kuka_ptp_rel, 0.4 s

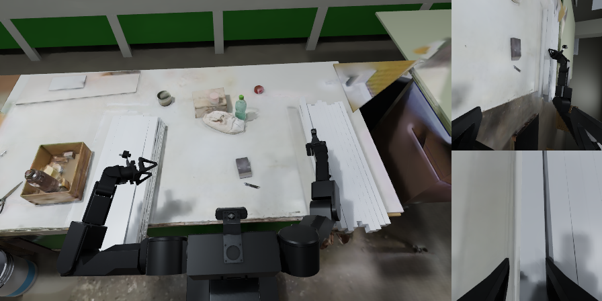R joints -40 33 12 -50 -17 11 49, 613 -491 93, 62 -21 -76, -2 -97 26, 35. L joints 11 -68 0 105 133 24 -62, 391 331 312, 38 -81 -45, 4 -47 88, 89. Camera -156 16 1273, 55 -1 -84, -4 -100 -2

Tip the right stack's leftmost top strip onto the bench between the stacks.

R: PTP_REL {A1 0.07, A2 -0.11, A3 0.00, A4 -0.06, A5 0.14, A6 -0.30, A7 0.01}
R: GRIP(34.5)
L: GRIP(89.8)
